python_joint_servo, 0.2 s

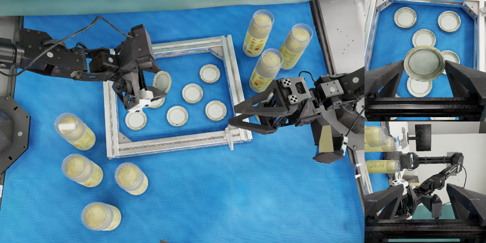R joints 12 -24 70 1 -47 -90, -70 -123 247, -20 98 2, 0 -2 100, 62. L joints 10 0 37 -1 8 1, 71 29 119, 12 -68 -72, -99 -16 -1, 55. Camera -255 -12 784, 32 -1 -95, -6 -100 -1
right.servo_j([0.214, -0.424, 1.219, 0.023, -0.823, -1.576])
right.gripper.move(0.062)
left.servo_j([0.166, 0.002, 0.653, -0.011, 0.138, 0.020])
left.gripper.move(0.055)

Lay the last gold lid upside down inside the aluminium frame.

right.servo_j([0.316, -0.442, 1.251, 0.029, -0.818, -1.590])
right.gripper.move(0.063)
left.servo_j([0.224, 0.129, 0.479, -0.012, 0.380, 0.023])
left.gripper.move(0.041)
